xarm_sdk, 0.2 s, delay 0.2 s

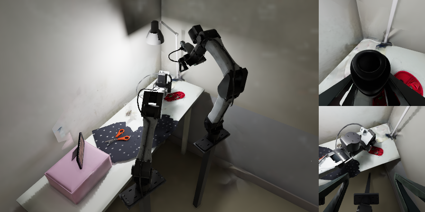R 278 -278 318, 47 -1 -88, -1 -100 0, 98. L 481 -288 74, 61 -66 -44, -73 -68 -1, 49. Camera -451 491 982, 58 -46 -67, -62 -79 0
right.set_servo_cartesian([277.7, -277.8, 318.3, 179.9, -28.1, -0.4])
right.set_gripper_position(850)
left.set_servo_cartesian([480.8, -287.5, 73.7, -178.9, -63.8, -48.2])
left.set_gripper_position(428)

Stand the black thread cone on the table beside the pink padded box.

left.set_servo_cartesian([446.9, -221.9, 158.1, -179.3, -68.1, -48.0])
left.set_gripper_position(341)
